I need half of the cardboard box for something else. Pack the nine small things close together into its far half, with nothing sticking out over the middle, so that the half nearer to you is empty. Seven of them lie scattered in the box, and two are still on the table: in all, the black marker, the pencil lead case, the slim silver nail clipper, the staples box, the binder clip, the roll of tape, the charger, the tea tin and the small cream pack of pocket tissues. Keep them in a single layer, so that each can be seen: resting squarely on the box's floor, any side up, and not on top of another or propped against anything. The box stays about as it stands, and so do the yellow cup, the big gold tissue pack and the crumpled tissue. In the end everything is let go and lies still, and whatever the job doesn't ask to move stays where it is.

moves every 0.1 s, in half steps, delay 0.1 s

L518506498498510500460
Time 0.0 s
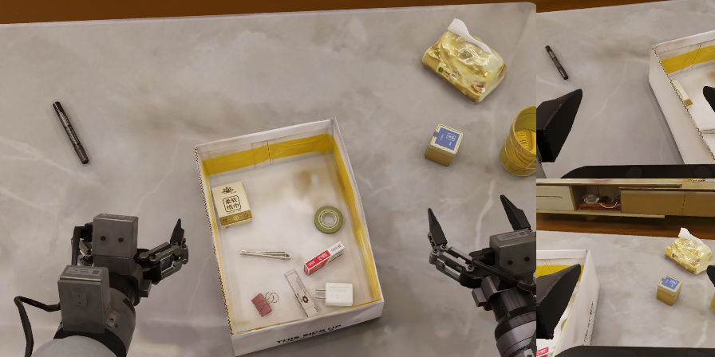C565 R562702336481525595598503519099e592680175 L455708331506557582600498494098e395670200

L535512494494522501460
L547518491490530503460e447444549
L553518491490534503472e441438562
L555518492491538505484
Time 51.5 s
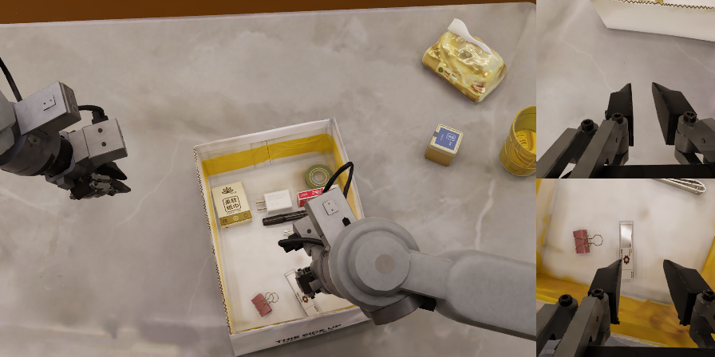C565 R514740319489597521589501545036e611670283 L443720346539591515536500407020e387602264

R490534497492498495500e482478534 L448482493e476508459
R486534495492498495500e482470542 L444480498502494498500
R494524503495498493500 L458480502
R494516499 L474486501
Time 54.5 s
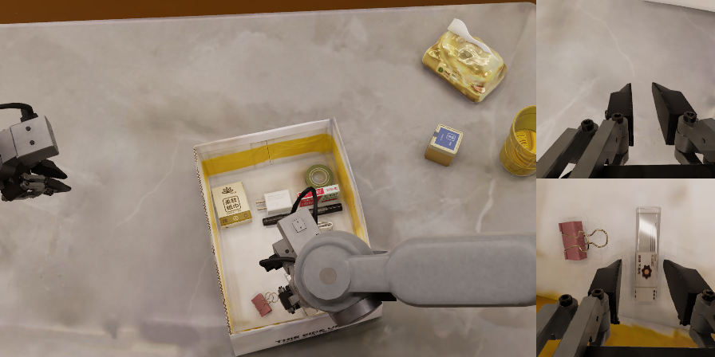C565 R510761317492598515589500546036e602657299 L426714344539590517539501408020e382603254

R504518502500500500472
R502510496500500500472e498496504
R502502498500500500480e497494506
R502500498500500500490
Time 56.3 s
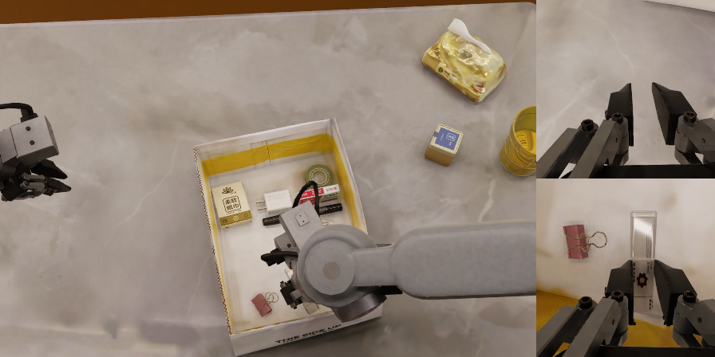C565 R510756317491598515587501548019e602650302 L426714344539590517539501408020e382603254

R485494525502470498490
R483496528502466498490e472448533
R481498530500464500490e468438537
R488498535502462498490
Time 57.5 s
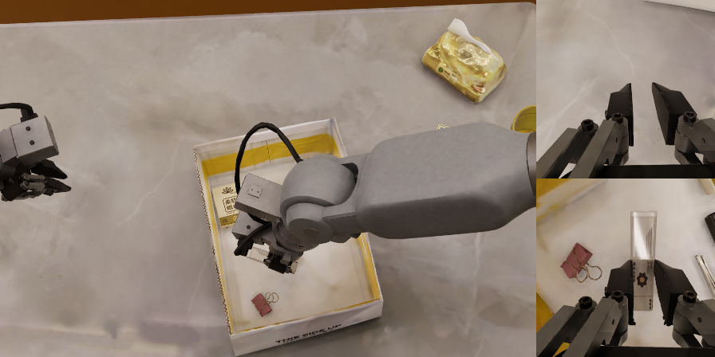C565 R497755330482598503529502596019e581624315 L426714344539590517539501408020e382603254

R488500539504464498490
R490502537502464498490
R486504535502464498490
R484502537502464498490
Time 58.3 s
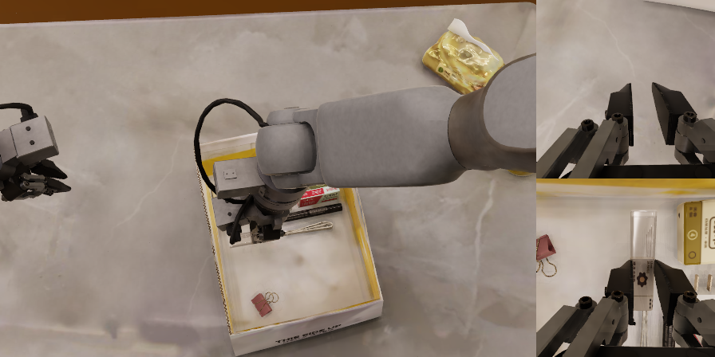C565 R491757341483598497480500598019e563618316 L426714344539590517539501408020e382603254

R496520498
R496520498
R498516502
R498516500500498500490e512530497
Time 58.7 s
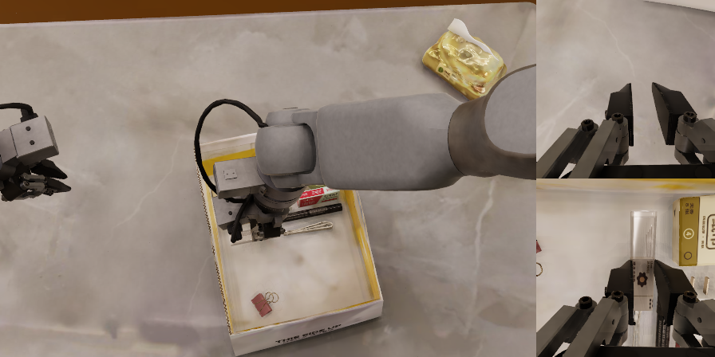C565 R491760341482598496480500598019e564623316 L426714344539590517539501408020e382603254

R500518500e514534497
R498518498
R498510502
R500504502500498500514
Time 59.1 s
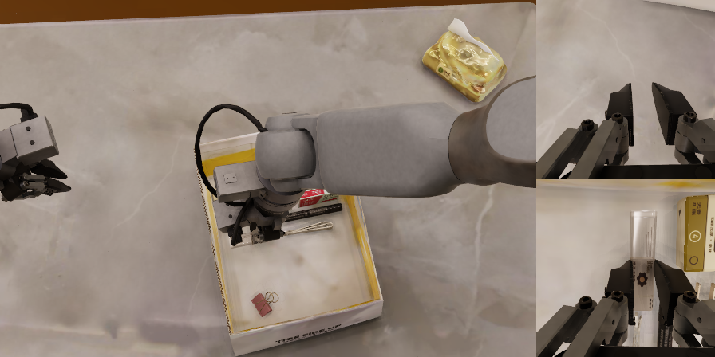C565 R491763341482598496479500598020e565627316 L426714344539590517539501408020e382603254

R500502500500498500508e506510499
R500502500500500500505e506510499
hold
hold
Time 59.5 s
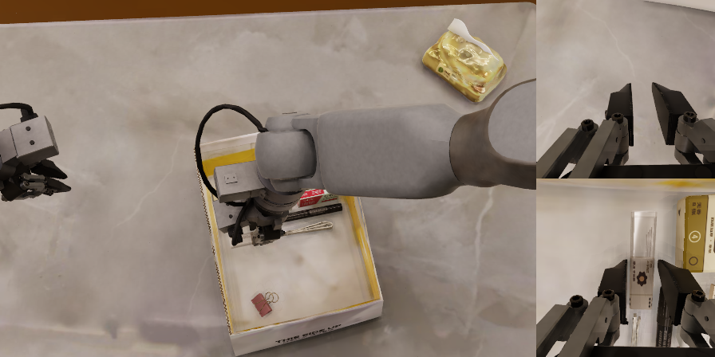C565 R491763341482598496479500598027e566627316 L426714344539590517539501408020e382603254

hold
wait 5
R501468494500498500500
R501438488500496502500
R502438466499486506520
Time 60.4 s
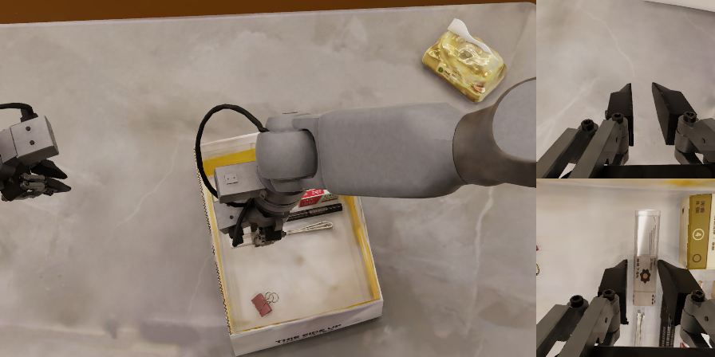C565 R491756339482598495477500597029e570624316 L426714344539590517539501408020e382603254

R504458440497478510520
R508476426495476512515e555492498
R509486431495476510505e555504496
R505494434495478512500
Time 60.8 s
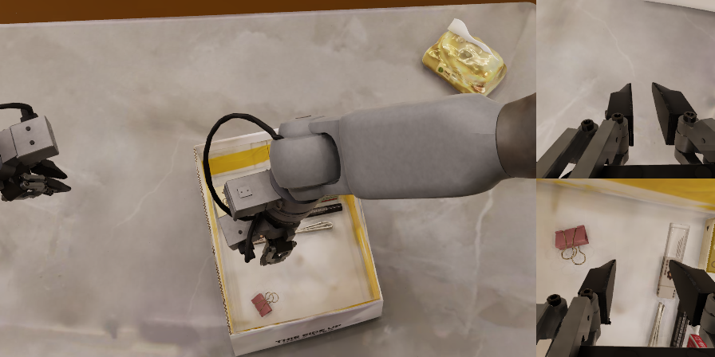C565 R493751329477597491463500593046e576620316 L426714344539590517539501408020e382603254

R500498438495480510500
R505500452495486506500
R503500472498492504500e521512496
R504502480500492504500e523516496
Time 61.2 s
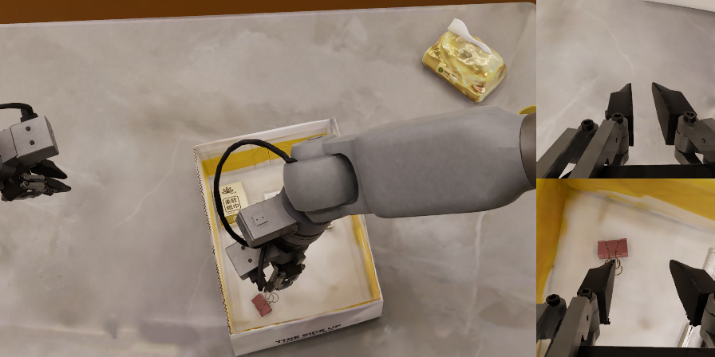C565 R493752320473595486453500588046e582621315 L426714344539590517539501408020e382603254

R502504476498494504500
R501504474496492504500
R500502480498494504500
R504504482498494502500e517516496
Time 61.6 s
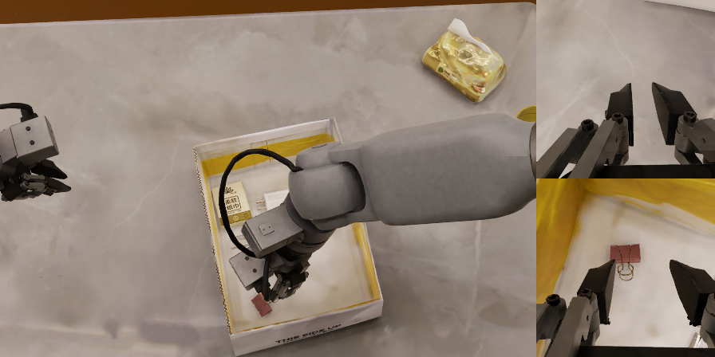C565 R494752316472595483449500586046e584623315 L426714344539590517539501408020e382603254

R504504480498494502500e517520496
R500502480498496504500
R499502486
R499500492
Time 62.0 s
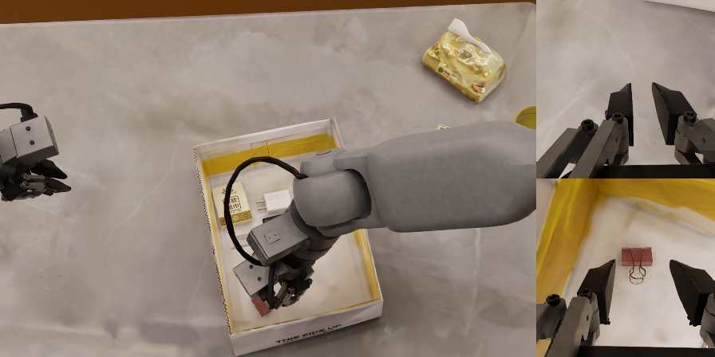C565 R494753313471594482447500585046e586625314 L426714344539590517539501408020e382603254

R498500496
hold
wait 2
R500518498500498500500
R500538498
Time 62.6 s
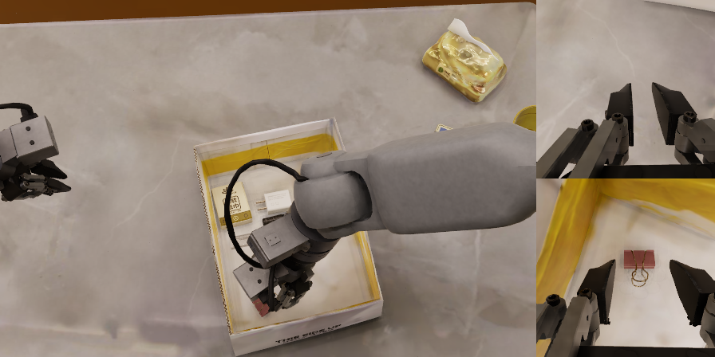C565 R494755313471594482446500584046e585627314 L426714344539590517539501408020e382603254

R502546498
R502542500
R502530502e505538492
R502524500e509536491
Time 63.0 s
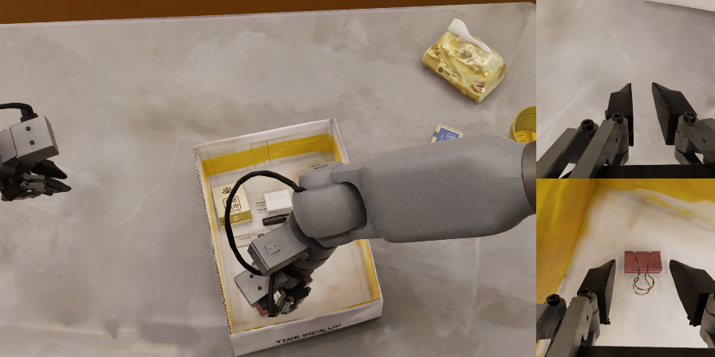C565 R494762312472594482445500584046e584631314 L426714344539590517539501408020e382603254

R498512500498500500470
R498504502500500500470
R498498504500500500478
R500498502500500500486
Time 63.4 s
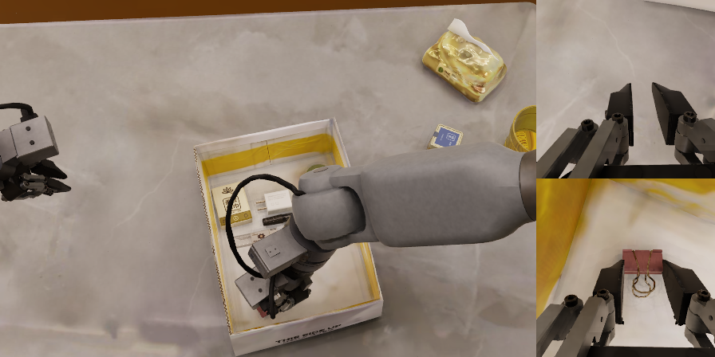C565 R494763312472594481445501584031e585634313 L426714344539590517539501408020e382603254

R500500500500500500486
R498500502500500500486
R500488502
R500474502
R500460502
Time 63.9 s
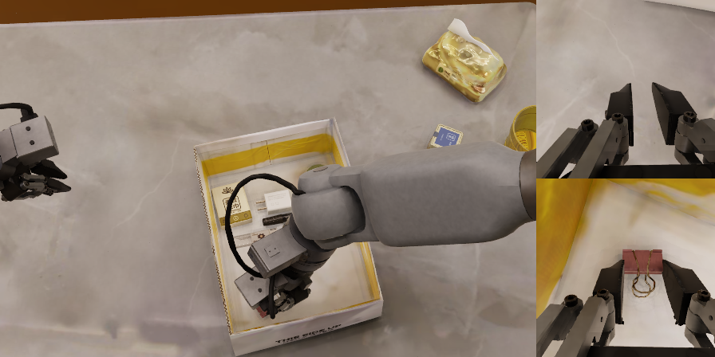C565 R494760312472594481445501584031e586633313 L426714344539590517539501408020e382603254

R500454502e524484498
R500472500e519496496
R498490500
hold
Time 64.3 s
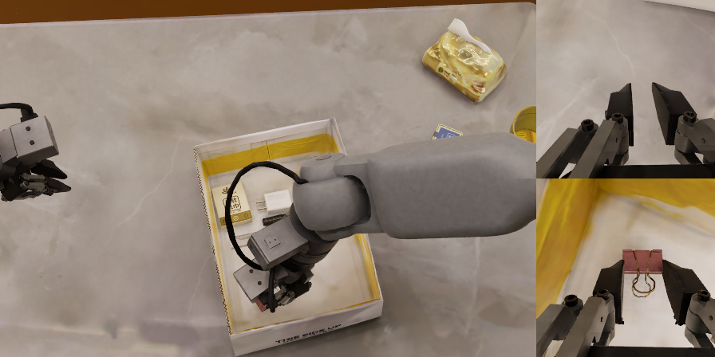C565 R494756313471594481445500584031e589631313 L426714344539590517539501408020e382603254

hold
R503490506500510500490
R504478519500520500490
R505480531500530500490
R504484541502536500490
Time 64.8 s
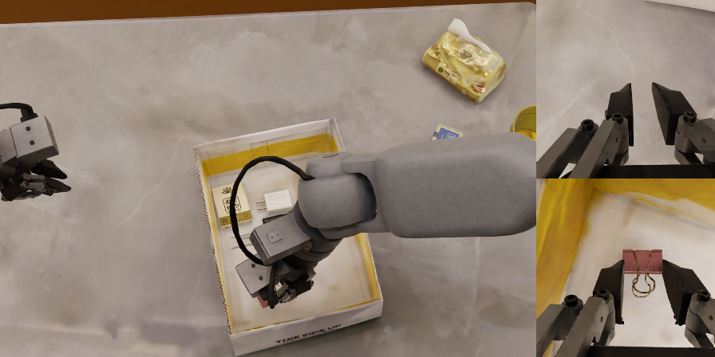C565 R495753316470594485457501590031e592632312 L426714344539590517539501408020e382603254

R506492543500538500490
R506496537500538500490
R506496539500540500490
R506496539500540500490e513500495
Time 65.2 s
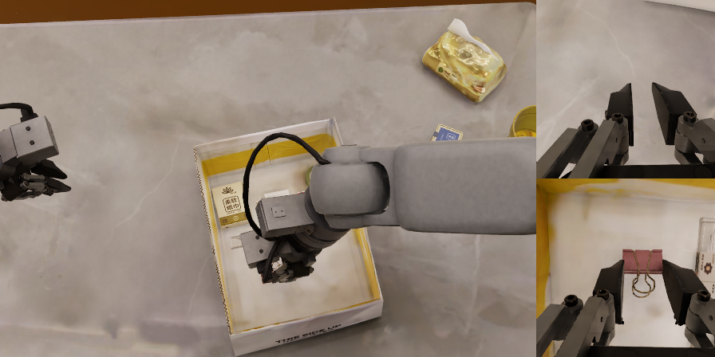C565 R497752326467594496488500599032e597634310 L426714344539590517539501408020e382603254

R506496539500540500490e504496498
R512498543500538498490
R510498543500538498490
R508500541500538498490
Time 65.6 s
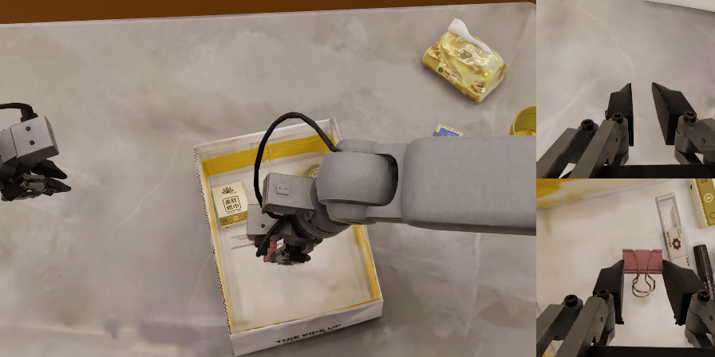C565 R498751334468595505516500599032e599635309 L426714344539590517539501408020e382603254

R508500541500538500490e489480509
R511498545500538498490
R513498550500538498490
R507498547500540498490e489500505
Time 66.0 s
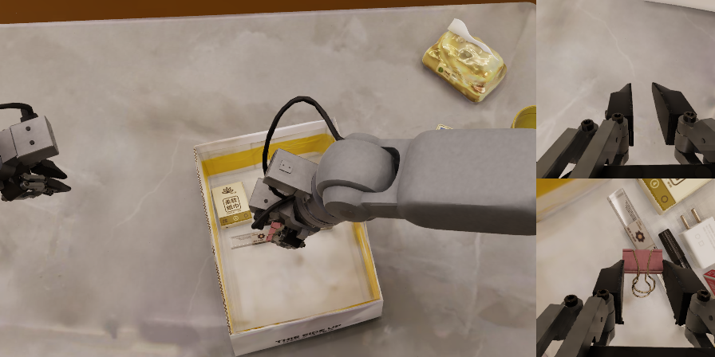C565 R500751342471595512540501592032e598634309 L426714344539590517539501408020e382603254

R508502543500540498490e485500505
R506500543500538498490
R509498547500538500490
R506500543500540500490
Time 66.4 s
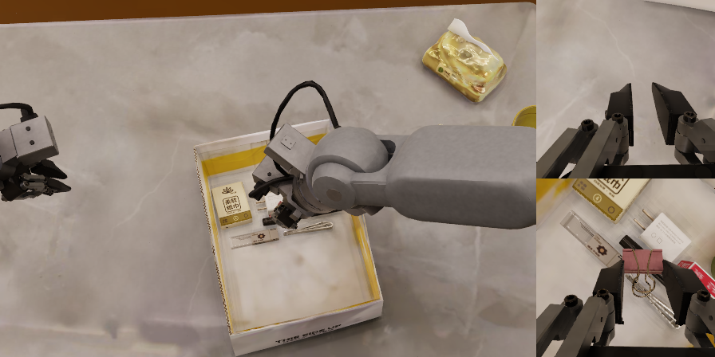C565 R503751352477595520567500574032e595635310 L426714344539590517539501408020e382603254

R508502543500540500490e475490509
R504500543500538500490e468480515
R515498552502538496490
R513498552500540498490
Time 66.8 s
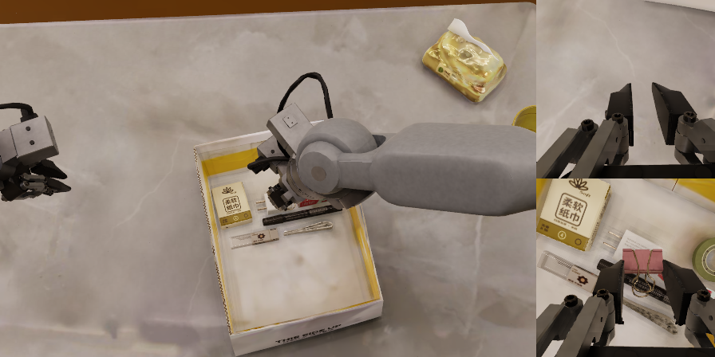C565 R504751359483596525583500556032e591636311 L426714344539590517539501408020e382603254

R507502547500540500490
R505504547500540500490e467504507
R507516545498538500490e463508506
R509520547500532498490
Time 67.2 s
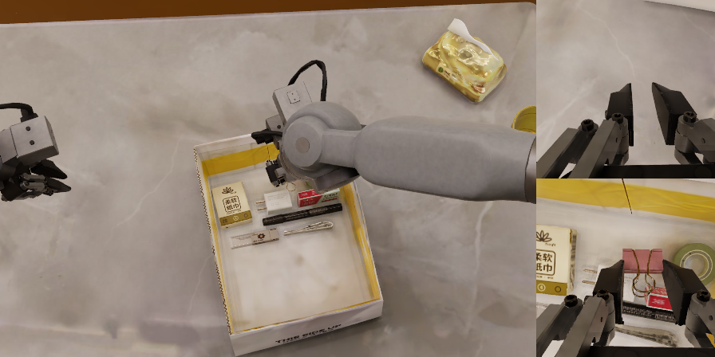C565 R505753367490596527595501531032e586639312 L426714344539590517539501408020e382603254

R508518535500522500490
R505522515500510500490
R501524506
R500524502
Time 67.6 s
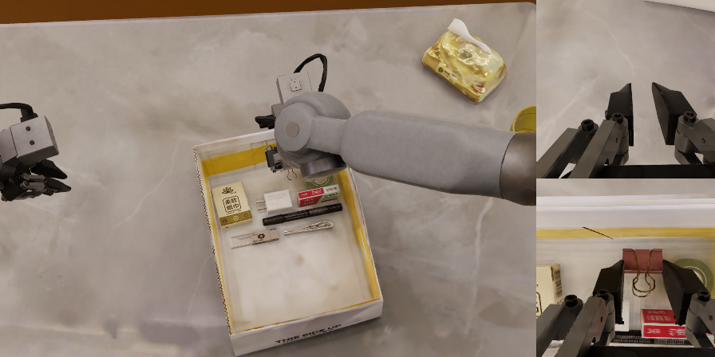C565 R506757371493596528598501522032e582641312 L426714344539590517539501408020e382603254

R502522500
R504518502
R502516500
R500516502
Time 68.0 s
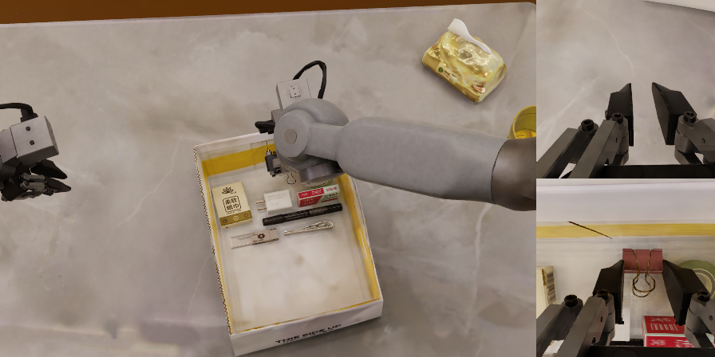C565 R506760371493596528598501522032e580643311 L426714344539590517539501408020e382603254

R502516502
R502512500
R502506500500500500514
R500502502500500500507
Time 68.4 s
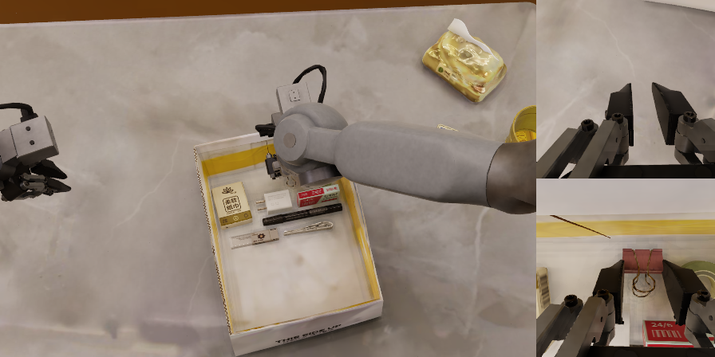C565 R506762371493596528598501522033e579644311 L426714344539590517539501408020e382603254

hold
hold
hold
hold
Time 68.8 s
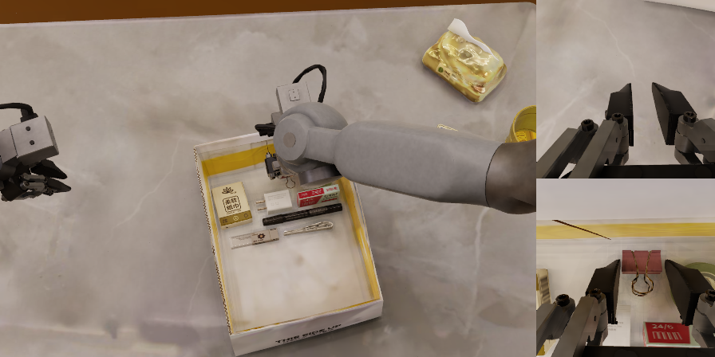C565 R506762372493596528598501521038e580643311 L426714344539590517539501408020e382603254

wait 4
R500470496
R499438494
R500400498502496502500
R502382498502492502500
R522382498502486502500
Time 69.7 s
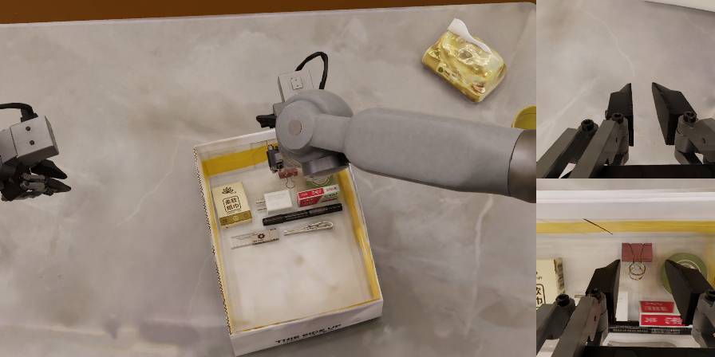C565 R509744370493596527597500525038e589634312 L426714344539590517539501408020e382603254

R536388502504480502500
R555422508504476500500
R559452510502474500500
R563470509500476500500
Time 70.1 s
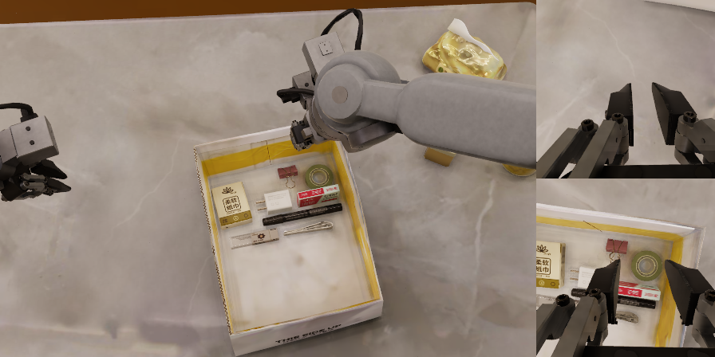C565 R517731371488595527592501539038e600624310 L426714344539590517539501408020e382603254

R571480513502476500524e552450481
R571490515504474502524e546446481
R577496516502476498518
R577500514500476498505
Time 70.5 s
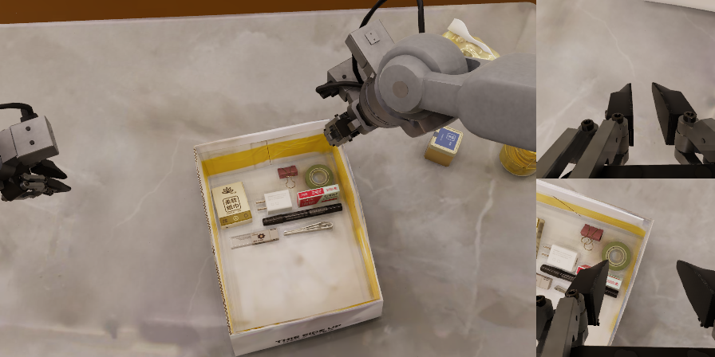C565 R532729374481595525582501558061e610616306 L426714344539590517539501408020e382603254

R575496518502474500500
R578496520502478500500
R576500520502478500500e515460488
R574502522502476500500e505456492
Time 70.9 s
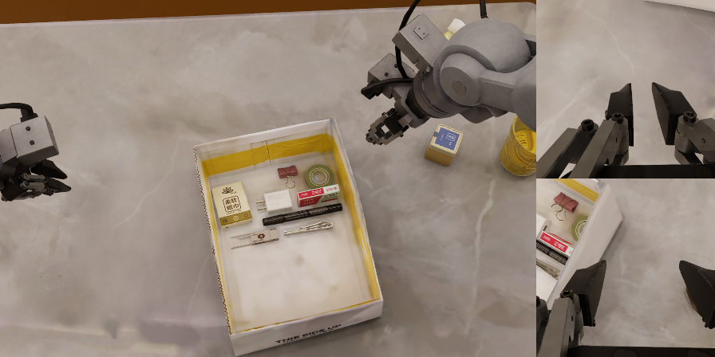C565 R545730376476595521569502572062e615610303 L426714344539590517539501408020e382603254

R580504522502476498500
R578512520502478500500
R576516520504478500500
R578518522502478500500e498496500
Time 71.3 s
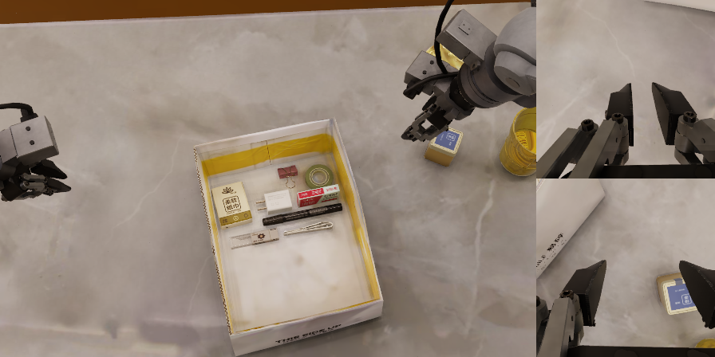C565 R559732379471594518555501584062e616608302 L426714344539590517539501408020e382603254

R569532517502480500500e491510507
R560542518502484498500
R545542509500488500500
R537536508500490500500
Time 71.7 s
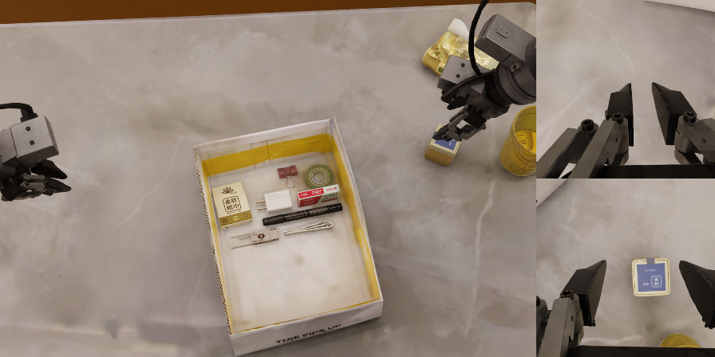C565 R568739381469594515546501589062e615610303 L426714344539590517539501408020e382603254

R523518508
R512518505
R504520502500498500500
R504522500
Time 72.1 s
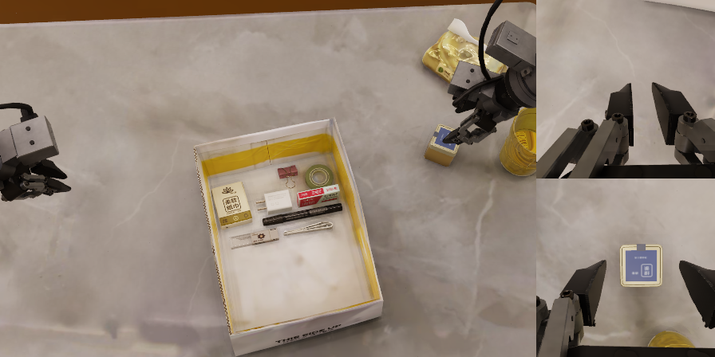C565 R572744382469594514543501590062e613614304 L426714344539590517539501408020e382603254

R504518502
R502514502502498500500
R502514500
R502514502
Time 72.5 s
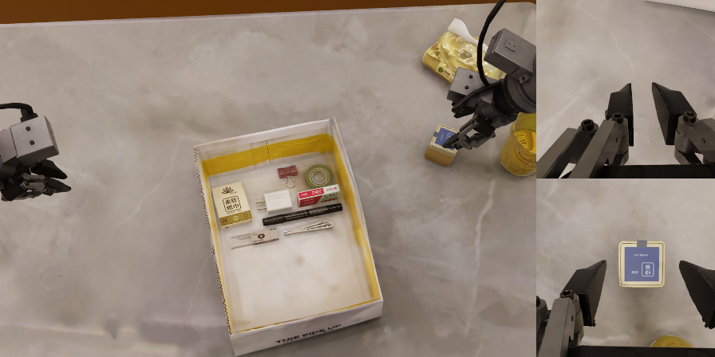C565 R572747382469594514542500591062e613616304 L426714344539590517539501408020e382603254

R502514502
R500508502
hold
R498498504
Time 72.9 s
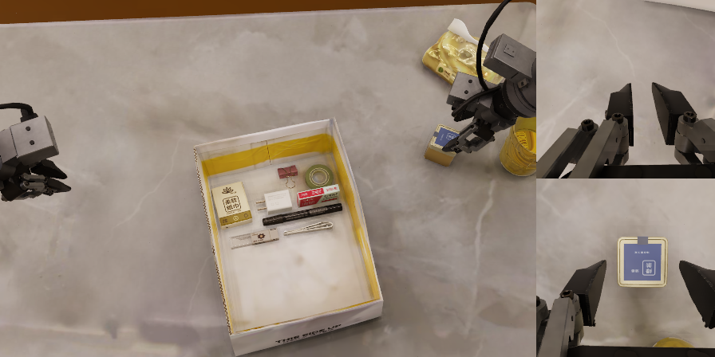C565 R573749382469594515542500591062e612619305 L426714344539590517539501408020e382603254

R498498502
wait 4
R500524500500498500500
R500546500
R503540494
R502528496
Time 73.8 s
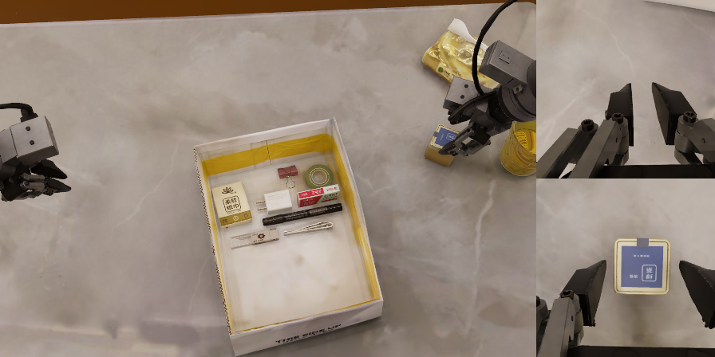C565 R572755382469594514541500591062e610622306 L426714344539590517539501408020e382603254

R502522504
R500518500498500500470
R500508500498500500470
R500498504500500500479
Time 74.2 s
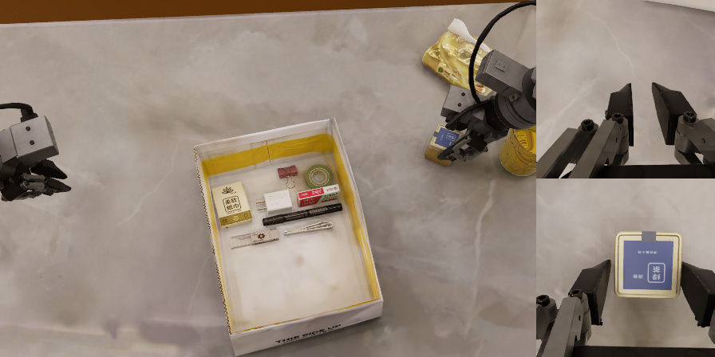C565 R573758382469594514541500591046e609625306 L426714344539590517539501408020e382603254

R500500500500500500487
R498500500500500500487
R500500500500500500487
R500488500
R500476500
R502460502
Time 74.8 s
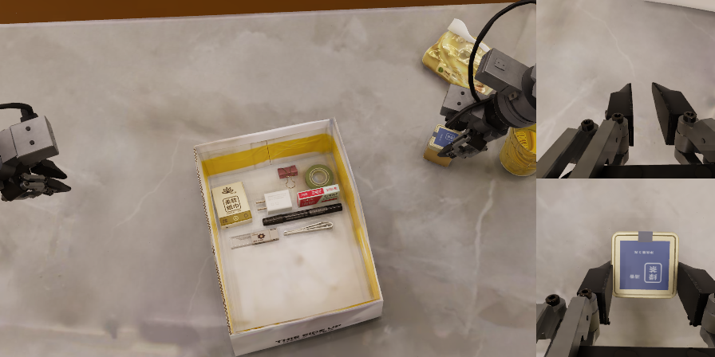C565 R572756382468594514541501591046e609623306 L426714344539590517539501408020e382603254

R502454502
R502470500e519484490
R502490500e513498493
hold
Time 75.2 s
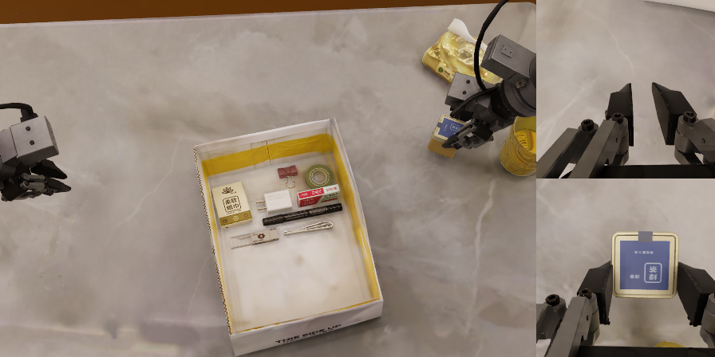C565 R573750383469594514541500591046e612619305 L426714344539590517539501408020e382603254

R500502496
hold
hold
hold
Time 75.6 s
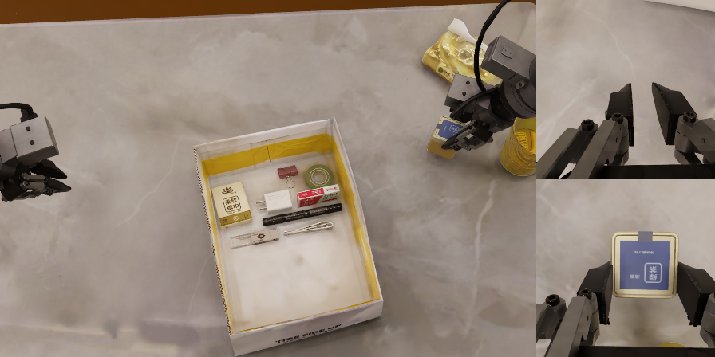C565 R573750382469594514541501591047e613617304 L426714344539590517539501408020e382603254

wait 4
R498468502
R494436499500502500490
R476404500502508502490
R459394492500512502490
R428404480500518502490
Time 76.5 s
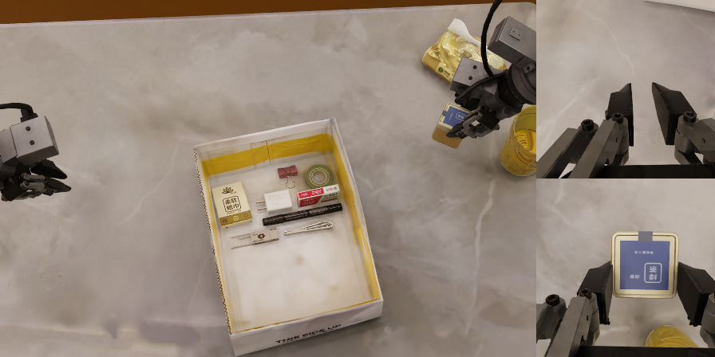C565 R570734382470594515547500588047e617610301 L426714344539590517539501408020e382603254

R408416478502524502490e520460480
R405446468500522502490e509478489
R414466473500520502490
R422476474498518502490
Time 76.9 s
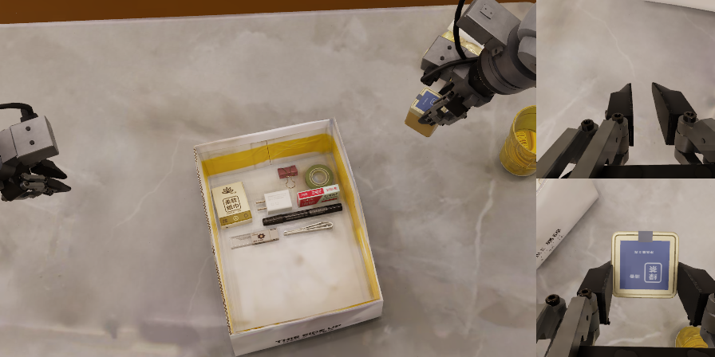C565 R555722378474594522562499578047e619603299 L426714344539590517539501408020e382603254

R446484482498512502490
R443490484500512502490e472478515
R438496481500520500490e464474520
R426494476500520498490
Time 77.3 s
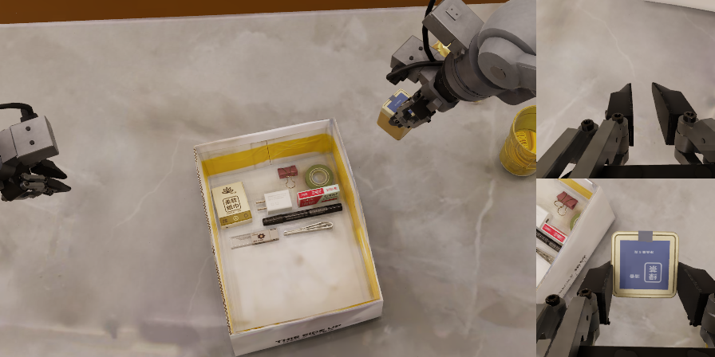C565 R543719375476594525572500569047e616601301 L426714344539590517539501408020e382603254

R448496483500512500490
R446502482500512502490
R440508480498520500490e447480525
R420506474498520502490e430476531
